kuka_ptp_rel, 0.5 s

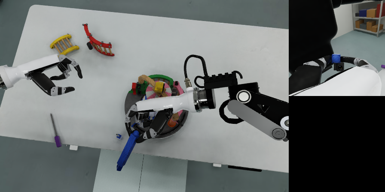R joints 87 -34 5 93 -27 41 3, 236 37 248, -83 53 -14, 55 81 -20, 14, tips -25 137 200, -32 170 214, -39 127 163, -60 130 156, -82 134 150. L joints -29 65 -56 -87 48 -39 -15, 364 200 246, -35 -92 -19, 94 -35 -5, 31, tips 28 113 189, 30 180 200, 37 127 148, 58 132 142, 80 136 135. Camera 184 -1 773, 29 4 -96, 9 -100 -1

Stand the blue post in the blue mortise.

R: PTP_REL {A1 18.88, A2 7.13, A3 -8.92, A4 -0.19, A5 -19.67, A6 -1.02, A7 2.69}
R: GRIP(0.0)
L: GRIP(34.5)
L: SET_index({index_x -0.1, index_y 0.9, index_z 0.0})
